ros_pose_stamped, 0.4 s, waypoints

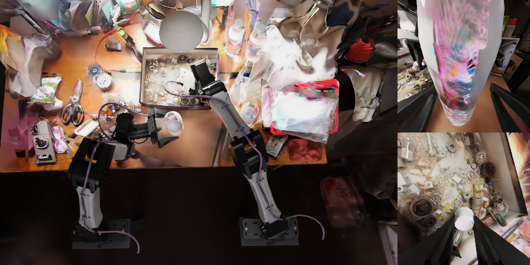R 557 -55 53, 46 21 -86, 83 -44 33, 31. L 379 40 80, 17 -98 -13, -98 -18 3, 89. Camera 83 -57 1254, 22 0 -97, -2 -100 0
right_pose: {position: {x: 0.5570, y: -0.0549, z: 0.0529}, orientation: {x: 0.808, y: 0.528, z: 0.258, w: 0.037}}
right_gripper: {position: 0.0312}
left_pose: {position: {x: 0.3787, y: 0.0397, z: 0.0805}, orientation: {x: 0.581, y: -0.475, z: 0.500, w: 0.432}}
left_gripper: {position: 0.0885}

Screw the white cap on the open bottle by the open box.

right_pose: {position: {x: 0.5569, y: -0.0547, z: 0.0530}, orientation: {x: 0.808, y: 0.528, z: 0.258, w: 0.037}}
right_gripper: {position: 0.0000}
left_pose: {position: {x: 0.3794, y: 0.0377, z: 0.0804}, orientation: {x: 0.581, y: -0.472, z: 0.507, w: 0.428}}
left_gripper: {position: 0.0896}
